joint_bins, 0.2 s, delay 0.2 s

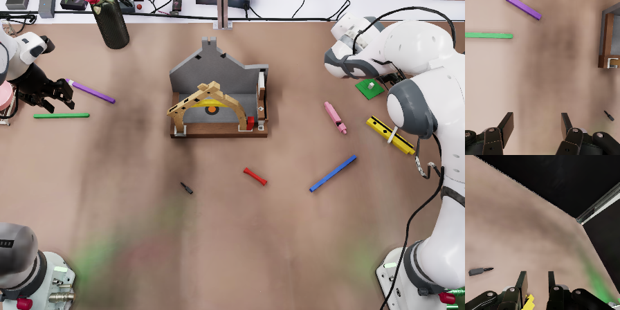R joints 28 40 -19 -95 -29 82 98, 494 -595 161, -54 -73 -43, -74 17 65, 28. L joints -1 -22 -3 -145 -18 123 6, 411 454 261, 0 -25 -97, 1 -97 25, 60. Camera -188 0 1147, 45 -2 -89, -1 -100 1

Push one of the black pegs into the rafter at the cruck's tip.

120 141 123 148 140 124 146 79 128 128 128 128 128 128 128 174
